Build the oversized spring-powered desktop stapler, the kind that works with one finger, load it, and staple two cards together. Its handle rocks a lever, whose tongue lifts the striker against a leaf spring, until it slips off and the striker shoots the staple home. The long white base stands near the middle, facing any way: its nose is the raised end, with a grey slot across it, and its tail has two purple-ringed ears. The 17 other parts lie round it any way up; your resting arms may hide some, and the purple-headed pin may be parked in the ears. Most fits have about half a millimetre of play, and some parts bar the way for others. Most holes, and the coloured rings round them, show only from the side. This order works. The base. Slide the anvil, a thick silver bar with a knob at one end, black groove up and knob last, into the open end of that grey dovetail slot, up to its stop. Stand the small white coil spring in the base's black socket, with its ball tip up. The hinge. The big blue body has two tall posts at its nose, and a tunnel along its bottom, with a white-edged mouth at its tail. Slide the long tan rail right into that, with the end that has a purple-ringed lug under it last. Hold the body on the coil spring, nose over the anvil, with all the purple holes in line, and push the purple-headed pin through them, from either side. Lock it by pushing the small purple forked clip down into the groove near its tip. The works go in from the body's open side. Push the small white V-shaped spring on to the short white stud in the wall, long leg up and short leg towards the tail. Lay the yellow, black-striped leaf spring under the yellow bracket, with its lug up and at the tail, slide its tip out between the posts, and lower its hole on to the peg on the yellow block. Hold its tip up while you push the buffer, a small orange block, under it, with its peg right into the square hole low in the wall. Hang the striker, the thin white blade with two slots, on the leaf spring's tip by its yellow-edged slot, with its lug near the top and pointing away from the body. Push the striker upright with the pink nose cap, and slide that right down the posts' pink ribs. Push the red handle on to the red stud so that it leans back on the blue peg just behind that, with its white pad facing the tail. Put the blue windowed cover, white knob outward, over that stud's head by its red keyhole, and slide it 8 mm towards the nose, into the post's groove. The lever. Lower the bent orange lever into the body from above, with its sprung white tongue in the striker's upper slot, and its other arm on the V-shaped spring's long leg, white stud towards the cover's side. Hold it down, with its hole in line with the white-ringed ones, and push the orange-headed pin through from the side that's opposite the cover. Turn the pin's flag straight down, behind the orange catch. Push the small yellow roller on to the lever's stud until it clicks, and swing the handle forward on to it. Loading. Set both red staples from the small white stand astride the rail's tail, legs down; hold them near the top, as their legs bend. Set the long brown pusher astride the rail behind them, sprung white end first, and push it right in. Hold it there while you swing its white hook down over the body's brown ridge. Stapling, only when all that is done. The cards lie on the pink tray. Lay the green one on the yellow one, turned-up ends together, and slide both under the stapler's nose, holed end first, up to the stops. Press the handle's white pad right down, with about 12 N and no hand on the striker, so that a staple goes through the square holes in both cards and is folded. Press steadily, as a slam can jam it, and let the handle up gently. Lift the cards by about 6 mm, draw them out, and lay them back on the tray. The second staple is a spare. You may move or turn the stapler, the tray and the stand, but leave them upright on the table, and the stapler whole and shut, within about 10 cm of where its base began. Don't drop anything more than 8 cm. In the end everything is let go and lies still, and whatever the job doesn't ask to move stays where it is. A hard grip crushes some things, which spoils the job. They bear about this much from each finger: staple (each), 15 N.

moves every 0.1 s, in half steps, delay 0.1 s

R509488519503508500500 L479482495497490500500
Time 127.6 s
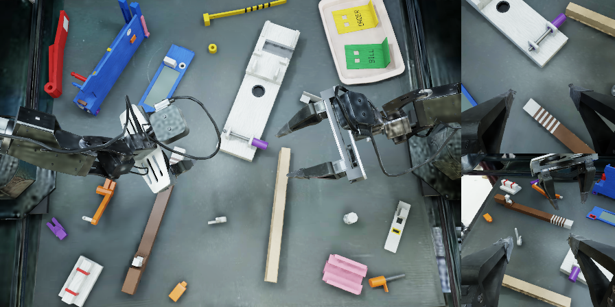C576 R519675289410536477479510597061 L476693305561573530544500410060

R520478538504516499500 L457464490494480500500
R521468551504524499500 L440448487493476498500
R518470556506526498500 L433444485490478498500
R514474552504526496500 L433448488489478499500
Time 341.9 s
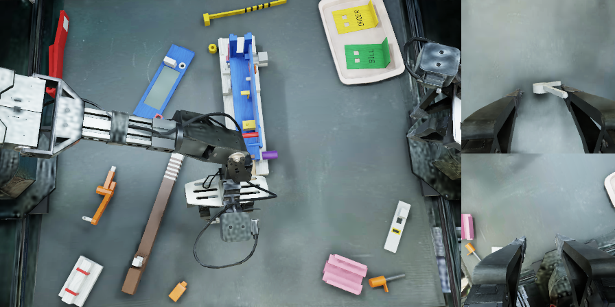C576 R575671299460592498536518592030 L499717270489588454403481487028

L500500500500500500472
L500500500500500500482
L500500500500500500482
L500500500500500500482
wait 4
R501468499502506496490 L500478500
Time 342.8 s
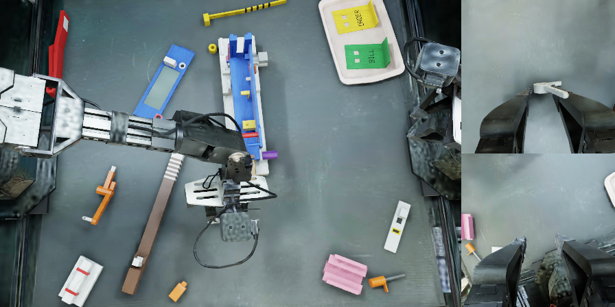C576 R575671299460592498536518592030 L499717270490588454403482487019

R506436500503510495490 L501454501
R493410498505520488494 L485428508501494499490
R482400500508528485500 L478402514503488495490
R469422501509530486500 L460408527506478492490
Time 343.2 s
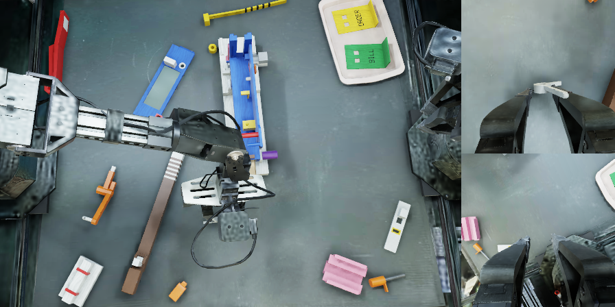C576 R574658299467594503549514586021 L496709270489588454403479484019

R462442502511528488500 L447428539507472493490
R463460504510524491500 L452446543509472495490
R454468503512526492500 L456452553509468495490
R446474505513530491500 L454456560509464495490
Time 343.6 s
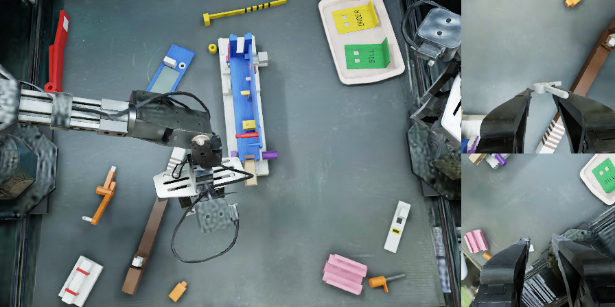C576 R567650299475596513563506577021 L486700276496590457407481468019

R457482503510522494500 L469466549507472496490
R453490504513524496500 L474470555507470496490
R442494504514530498500 L471470561509464495490
R427502506520536498500 L472470573510458494490
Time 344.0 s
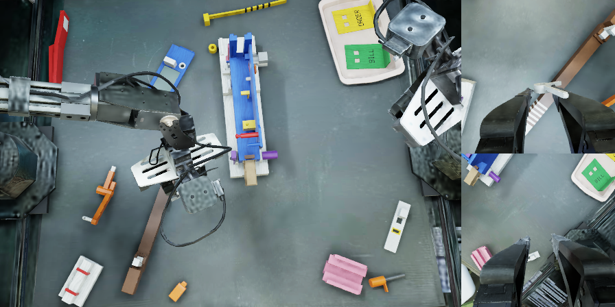C576 R557649299483596524576498565021 L479695284505592461415483450019

R422506505521536500500 L474472579510456494490
R449502506517522501500 L484484554507472496490
R450506507517520504500 L491488553506472495490
R441512509518526505500 L492490558506468495490
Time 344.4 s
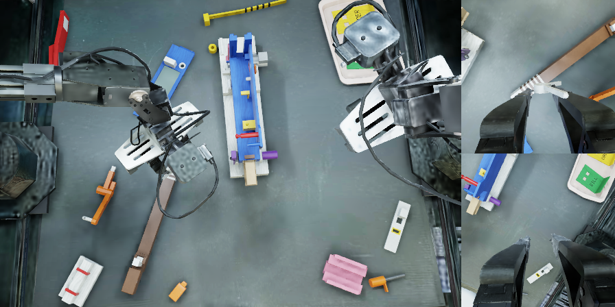C576 R546651300489593536586491550021 L475692295514593467426487434019

R450510507515522505500 L494488553504472496490
R449516508517520507500 L497490556504472496490
R443522511519522510500 L501492558506470495490
R447520510518520511500 L502492557506472495490
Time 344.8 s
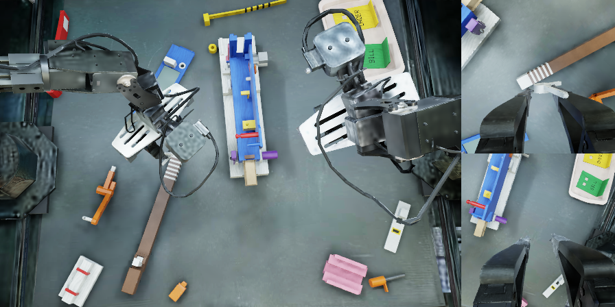C576 R535657302494589546592488536021 L474691303520594472439490422019

R448524511518518511500 L502496557506472495490
R444530512520520514500 L507498558506470495490
R447532513519518512500 L507498558506470495490
R450536516519516515500 L509498559505470493490
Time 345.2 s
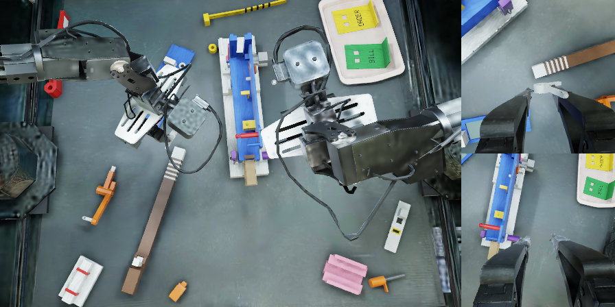C576 R525665304496583556597489523021 L474691312526594478452493412019

R451542520519516515500 L514500560503470495490
R452544521520516517500 L514502560503470495490
R460550527519514515500 L520506562505468493490
R468552531518512514500 L526510562505468493490
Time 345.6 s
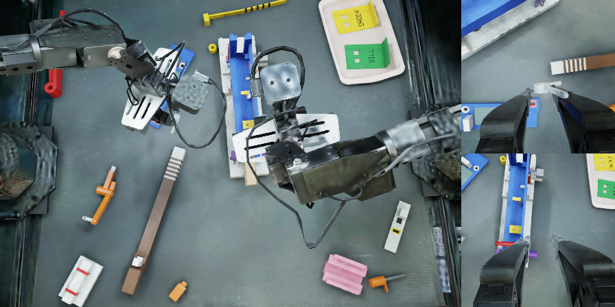C576 R516675306495577564599495514021 L475691320533593484468495405019

R474558531518512514500 L528510561503470495490
R482560537516510512500 L537510569505466493490
R489560539513508512500 L549510577505462490490
R497538532509506508500 L540506560506472492490
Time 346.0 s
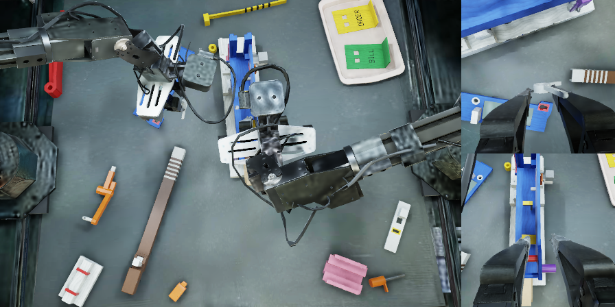C576 R510689311494571570600500508021 L478694329537592492487496401019

R502510523507504505500 L548504554505474490490
R505492514505502503500 L554504551505474490490
R505486509 L553504547503474492490
R505486509 L547500538505482493490
